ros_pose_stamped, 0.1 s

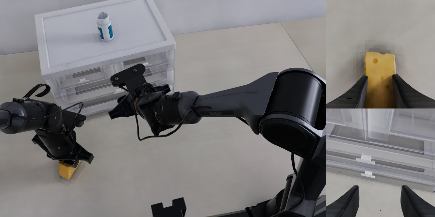R 344 0 137, 71 19 -68, 32 -95 6, 45. L 237 195 36, -2 1 -100, -49 -87 0, 24. Camera -109 -3 730, 56 -10 -82, -17 -98 0
right_pose: {position: {x: 0.3439, y: 0.0002, z: 0.1374}, orientation: {x: -0.902, y: -0.158, z: -0.401, w: 0.038}}
right_gripper: {position: 0.0455}
left_pose: {position: {x: 0.2371, y: 0.1946, z: 0.0362}, orientation: {x: -0.967, y: 0.256, z: 0.012, w: 0.004}}
left_gripper: {position: 0.0244}

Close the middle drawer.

right_pose: {position: {x: 0.3439, y: 0.0002, z: 0.1374}, orientation: {x: -0.902, y: -0.159, z: -0.400, w: 0.037}}
right_gripper: {position: 0.0457}
left_pose: {position: {x: 0.2400, y: 0.1910, z: 0.0849}, orientation: {x: -0.969, y: 0.247, z: 0.002, w: 0.000}}
left_gripper: {position: 0.0187}
